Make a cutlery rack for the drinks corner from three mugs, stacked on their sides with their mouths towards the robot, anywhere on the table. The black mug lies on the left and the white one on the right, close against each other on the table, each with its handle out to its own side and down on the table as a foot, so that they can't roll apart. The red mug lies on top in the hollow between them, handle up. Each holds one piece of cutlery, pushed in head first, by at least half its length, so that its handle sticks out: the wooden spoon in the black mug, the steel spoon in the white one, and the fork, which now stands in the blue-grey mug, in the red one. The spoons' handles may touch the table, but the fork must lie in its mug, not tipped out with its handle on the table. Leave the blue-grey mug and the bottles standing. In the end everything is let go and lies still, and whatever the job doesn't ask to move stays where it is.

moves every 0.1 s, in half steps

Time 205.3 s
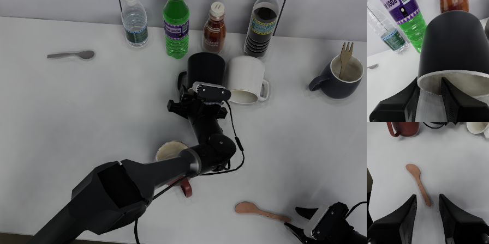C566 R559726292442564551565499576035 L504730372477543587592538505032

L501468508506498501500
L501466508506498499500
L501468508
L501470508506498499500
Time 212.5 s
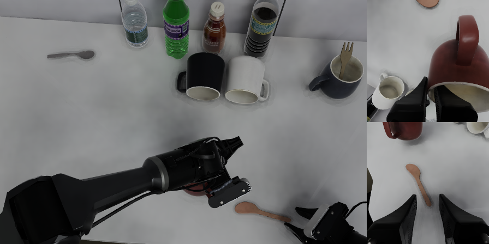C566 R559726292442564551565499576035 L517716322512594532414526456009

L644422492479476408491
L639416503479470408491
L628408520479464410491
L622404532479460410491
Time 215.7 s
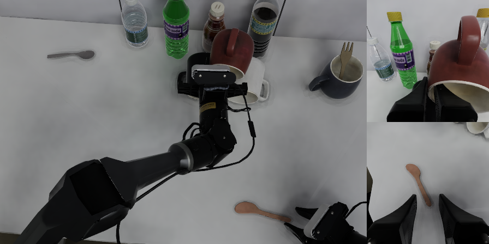C566 R559726292442564551565499576035 L516700374503524597600499497009

L500494502
hold
hold
hold
R494512505 L502512500502500500491
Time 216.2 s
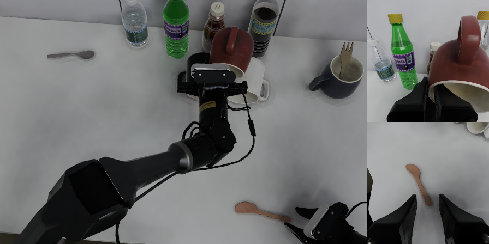C566 R559726292442564551565499576035 L516699374503523597600499497009

R487526509 L502524500506500501491
R483536514 L500538500508500501491
R479542516 L500554498506500501491
R483536514 L498560498
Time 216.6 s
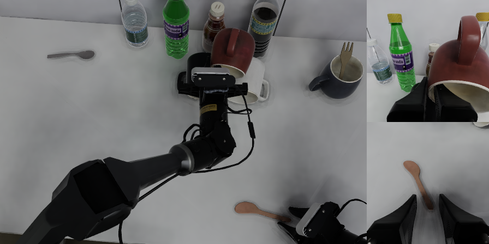C566 R556732294442564550565500576035 L516701375504518598600498497009

R485528513 L496558496
R491514509 L496548496
R495504507 L494540497
R496498504 L492532499
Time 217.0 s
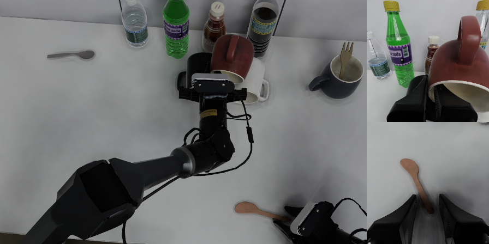C566 R555736295443564551566500575035 L517706374504518598600498496009

L492526499
L492524499
L492522497
L494522497
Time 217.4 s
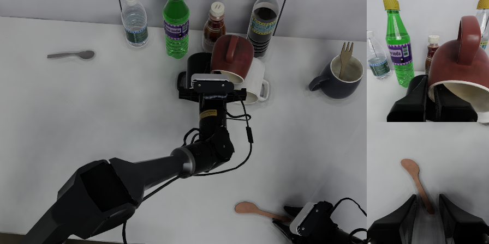C566 R555736295442564551566500575035 L516707375504518598600497496009

L494522497
L494520497
L496514496
L498512498
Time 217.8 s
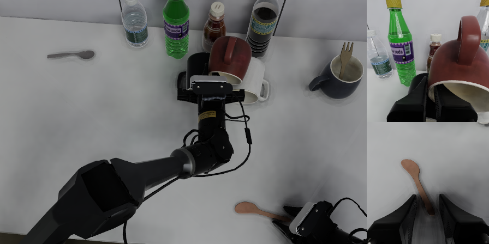C566 R554735295442564551566499576035 L515708374503518598600498498009

L502510498
L502508498
L502508498
L502508498
L502508498
L502508498
L502506500
L502506500
L502506498
L502506500
L502506500
L502504500
L502504500
L502504500
L500504500
L502504500
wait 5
R500500500500500500465 L500502500500500500527
R502500500500500500465 L500502500500500500527
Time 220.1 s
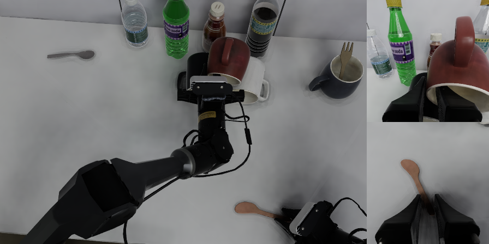C566 R554735295442564551566499575015 L515709374503518598600499498023

R500500500500500500479 L500502500500500500520
R502504496498500498492 L500494500
R500504496498498498492 L500490500
R502504496498500500492 L500492500
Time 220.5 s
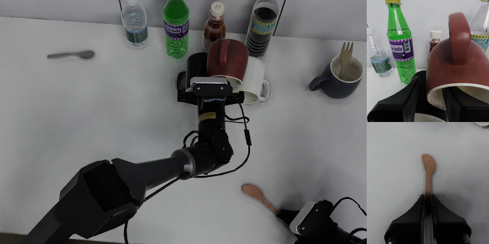C566 R554735296442563551566499575009 L515710374503519598600499497034

R502504498 L500492500
R500482498 L501484466
R498462500 L501476432
R501440530508504497492 L472440414498504502500
R504428560517508490492 L439406413494508503500
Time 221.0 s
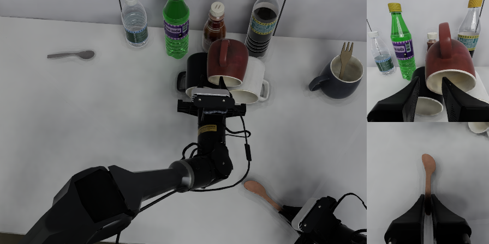C566 R555729298444564553566495575009 L515704364506520598600502493034

R500420600531516487492 L408426489483516508500
R496416629541524486492 L401460562471526511500
R489408638545530492492 L402508610463534516500
R483398634548532495492 L401538624462538520500
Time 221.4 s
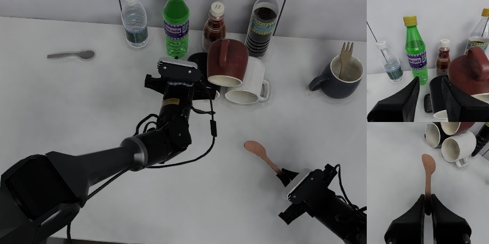C566 R553716316455555571572475565008 L499697374518535592598504480034

R473396615544532502492 L396546610466542521500
R468398602539532506492 L393540599468544519500
R464410582531532513492 L381530582471546515500
R465420570524534516492 L370524569473548515500
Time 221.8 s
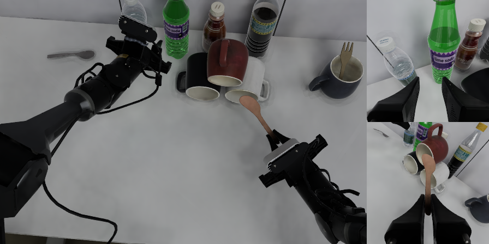C566 R547704331465540585580466549008 L483703389531552580591507460034

R465444552514536519492 L356532550475548510500
R466462541506536520492 L345542535475548512500
R468492525496538518492 L344556529479544510500
R469518513486538517492 L348566529480542506500
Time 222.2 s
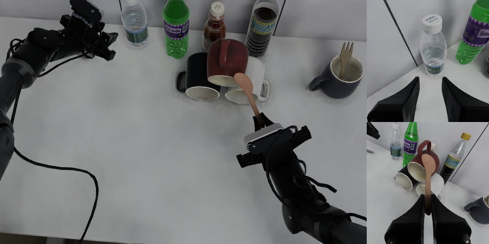C566 R539698338480534592591473530008 L454709400547564561576505435034

R470546497477538514492 L351576518482538504500
R469562487473538513492 L350578508484536502500
R463574473469536511492 L362572489484530502500
R458580464465536511492 L374564480486526499500
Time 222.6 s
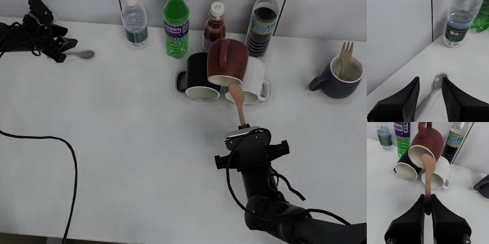C566 R533706336494545589597481516008 L432719402555568548565502424034

R441582472465536513492 L405548475490520499500
R426584481467536515492 L431536474492516497500
R417572516478532518492 L466520483496510496500
R416562546486530519492 L489508491498506496500
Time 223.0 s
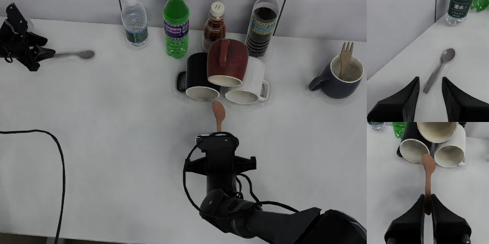C566 R520721334506561579600492499008 L417726399559571540558498418034

R431546551494522517492 L500502496
R448536543495518513492 L504502498
R472520523497510506492 L504502498
R487510511498504504492 L504504496
